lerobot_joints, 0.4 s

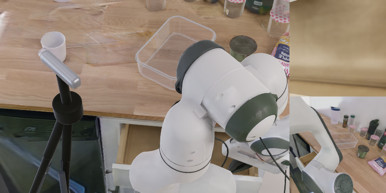R joints -10 -7 -42 -164 24 140 -25, 207 -165 -73, 5 44 -90, -2 -90 -44, 0. Camera -571 47 1235, 63 5 -78, 7 -100 0
{"j1.pos": -10.3, "j2.pos": -6.6, "j3.pos": -41.6, "j4.pos": -164.0, "j5.pos": 23.9, "j6.pos": 139.5, "j7.pos": -24.6, "grip.pos": 0}

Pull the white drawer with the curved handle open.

{"j1.pos": -12.9, "j2.pos": -7.5, "j3.pos": -41.7, "j4.pos": -164.6, "j5.pos": 16.6, "j6.pos": 135.8, "j7.pos": -20.7, "grip.pos": 0}
